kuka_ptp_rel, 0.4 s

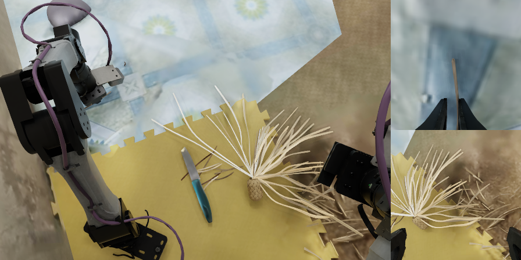R joints -14 74 91 -80 -6 -12, 270 -206 303, 46 -1 -89, 0 -100 1, 90. L joints 41 123 84 -50 0 72, 293 422 3, 0 0 -100, -51 -86 0, 10. Camera 63 3 805, 30 14 -94, 41 -91 0

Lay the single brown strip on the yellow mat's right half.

L: PTP_REL {A1 -0.01, A2 -3.06, A3 4.30, A4 -7.39, A5 0.00, A6 -0.01}
L: GRIP(0.0)
